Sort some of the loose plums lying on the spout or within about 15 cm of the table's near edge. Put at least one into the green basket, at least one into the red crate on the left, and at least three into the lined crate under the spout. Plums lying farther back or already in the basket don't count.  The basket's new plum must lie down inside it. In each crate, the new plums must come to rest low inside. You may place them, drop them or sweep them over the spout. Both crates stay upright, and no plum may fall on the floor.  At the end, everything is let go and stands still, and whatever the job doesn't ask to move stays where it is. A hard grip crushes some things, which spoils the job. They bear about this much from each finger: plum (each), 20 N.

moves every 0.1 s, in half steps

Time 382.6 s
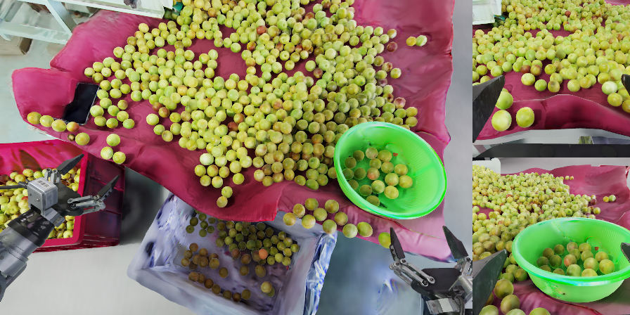C569 R589638266497527596600500503102e564646112 L426642301547530583587498451101e382650153

R488506502496490493500
R474510503491478485500
R470514504488472482493e586432489
R470516504488470480493e592420492
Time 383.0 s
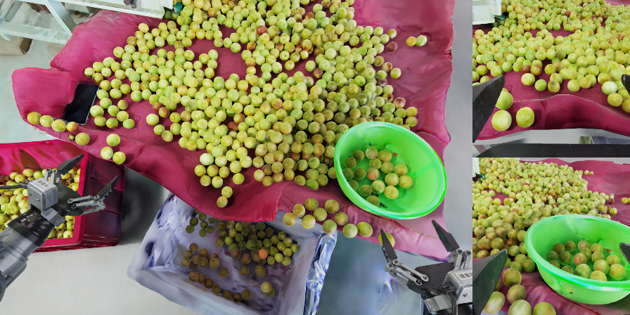C569 R583639267485533593598490519098e574638111 L426642301547530583587498451101e382650153

R468522502486470480491
R470518502486470480495
R468514504488470480494
R471514506488470480500e574428526
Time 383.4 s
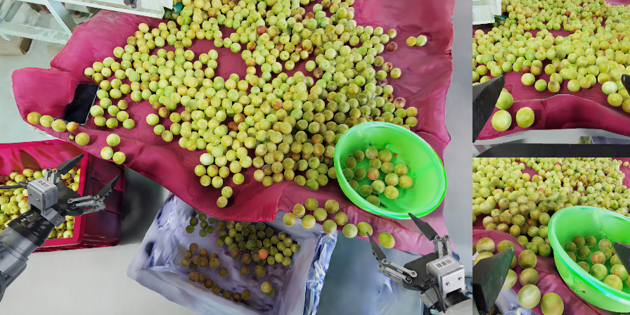C569 R576642268471544585589479542090e590626115 L426642301547530583587498451101e382650153

R468516504488470480493e574424532
R470518502487470478495
R468518502488470480493
R468514504488470480495
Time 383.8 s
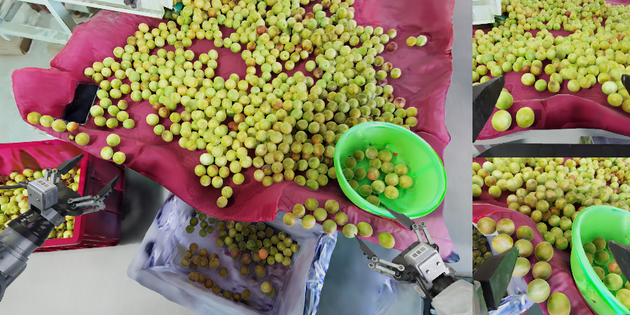C569 R568646269460557572573472562082e603612124 L426642301547530583587498451101e382650153

R469516506488470480494
R469514506488470480500
R468516504488470480494
R468514504488470480495
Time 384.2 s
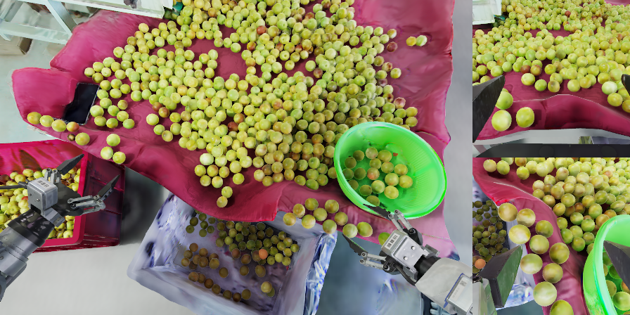C569 R561649270455568557553469579075e614599137 L426642301547530583587498451101e382650153

R468516504488470480493
R469514506488470480495
R470514504488470480493
R470514504488470480495
